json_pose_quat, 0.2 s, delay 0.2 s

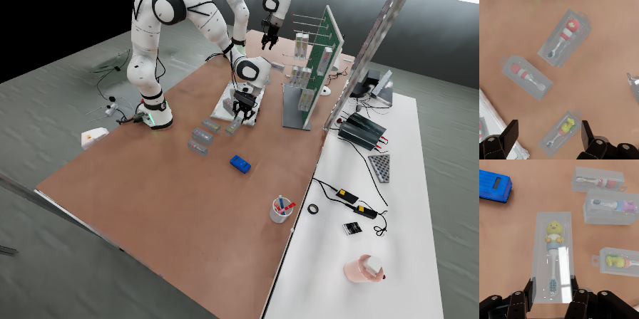R 475 -368 112, -17 -44 -88, -98 3 17, 46. L 315 384 210, -18 -14 -97, 44 87 -21, 76. Camera 851 -1152 876, -24 55 -80, 88 47 6
{"right": {"position": [0.475, -0.368, 0.112], "rotation": [0.222, 0.691, -0.681, 0.097], "gripper": 0.046}, "left": {"position": [0.315, 0.384, 0.210], "rotation": [0.070, -0.234, -0.965, 0.091], "gripper": 0.076}}

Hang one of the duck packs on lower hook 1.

{"right": {"position": [0.453, -0.329, 0.153], "rotation": [0.190, 0.766, -0.613, 0.042], "gripper": 0.005}, "left": {"position": [0.308, 0.324, 0.268], "rotation": [0.090, -0.337, -0.924, 0.154]}}
